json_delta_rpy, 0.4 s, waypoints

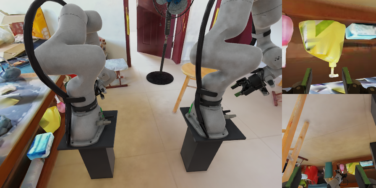R 200 -611 338, 22 60 -77, -94 34 -1, 91. L 392 497 189, -36 81 -47, -91 -40 0, 55. Camera -524 66 847, 82 -5 -57, -6 -100 0

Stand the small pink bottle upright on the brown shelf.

{"right": {"position": {"x": 0.0, "y": -0.2, "z": -0.4}, "rotation": {"roll": -0.2, "pitch": 0.3, "yaw": 0.0}}, "left": {"position": {"x": -2.8, "y": -1.0, "z": 2.8}, "rotation": {"roll": 0.3, "pitch": 0.1, "yaw": -0.2}, "grip": 0.60}}
